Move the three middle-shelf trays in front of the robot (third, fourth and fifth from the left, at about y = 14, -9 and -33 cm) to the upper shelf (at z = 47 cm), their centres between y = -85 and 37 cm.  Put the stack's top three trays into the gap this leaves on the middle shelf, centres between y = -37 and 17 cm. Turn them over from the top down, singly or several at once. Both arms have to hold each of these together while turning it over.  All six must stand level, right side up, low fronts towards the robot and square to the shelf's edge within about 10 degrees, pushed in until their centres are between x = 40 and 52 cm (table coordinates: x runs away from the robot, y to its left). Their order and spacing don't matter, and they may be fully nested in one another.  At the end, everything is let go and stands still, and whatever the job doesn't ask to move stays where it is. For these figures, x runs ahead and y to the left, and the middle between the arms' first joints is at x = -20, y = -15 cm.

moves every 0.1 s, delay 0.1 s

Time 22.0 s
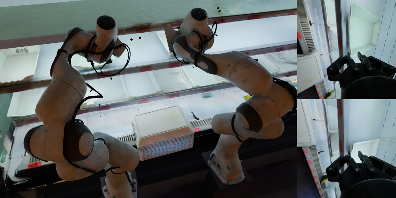C542 R538651524484580559478439576036e604629383 L443649496481579558480439577037e433632345

R502523447494500500500 L508524462493494491500
R501526450494500501500 L509525467492492490500
R497536452495500501500 L508526472491488487507
R493546455495500502500 L507528477491484485507
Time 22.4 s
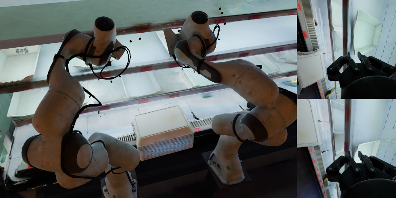C542 R537651511485579559477439576036e607634375 L444648486482581556475441577037e433636338

R493547463495500502500 L506528482491485486506
R491553471496500502500 L506526484491485486500
R489556478497500502500 L506525486491484486500
R487560481497500502500 L506525486490483486500
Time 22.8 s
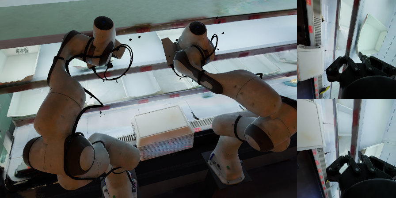C542 R535658504485580559476440576036e610639369 L444650483483584552462445575043e434637337

R492550483496500502500 L506522489491487488500
R492549483497500502500 L506521490491487489508
R491550483497500502500 L506521491491486488508
R489555481497500502500 L506522491490484487508
